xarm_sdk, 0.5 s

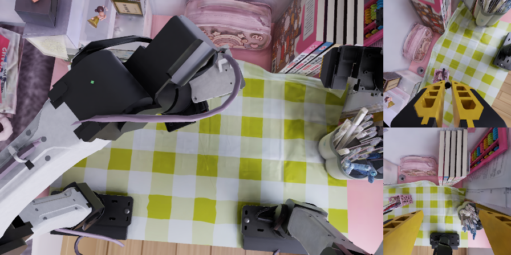R 272 -272 319, 47 2 -88, 1 -100 -2, 94. L 220 -4 280, 30 -37 -88, -90 -41 -13, 9. Camera 49 -8 801, 21 2 -98, 7 -100 0
right.set_servo_cartesian([271.6, -272.4, 318.6, -178.9, -28.3, -0.2])
right.set_gripper_position(850)
left.set_servo_cartesian([220.0, -4.1, 279.9, -171.3, -27.3, -69.4])
left.set_gripper_position(80)

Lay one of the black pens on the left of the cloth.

right.set_servo_cartesian([271.6, -272.4, 318.7, -178.9, -28.3, -0.2])
left.set_servo_cartesian([157.5, 26.2, 242.0, -171.9, -14.0, -74.7])
left.set_gripper_position(22)
